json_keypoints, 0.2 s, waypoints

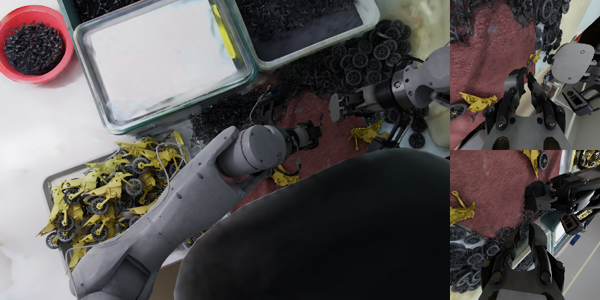R 299 -271 117, 15 60 -79, 30 73 62, 17. L 274 -223 91, 1 -74 -68, -8 -67 73, 2. Camera 194 29 944, 14 -6 -99, -37 -93 0
{"right": {"points": [280.0, -343.2, 211.5, 293.0, -284.8, 105.9, 304.0, -257.7, 128.7]}, "left": {"points": [272.6, -134.8, 172.4, 272.8, -230.5, 99.3, 274.5, -215.8, 83.3]}}

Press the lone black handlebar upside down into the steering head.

{"right": {"points": [278.7, -344.0, 209.8, 292.1, -284.7, 104.6, 303.5, -257.3, 128.4]}, "left": {"points": [271.6, -135.5, 172.3, 272.0, -230.9, 98.8, 273.4, -217.4, 84.0]}}
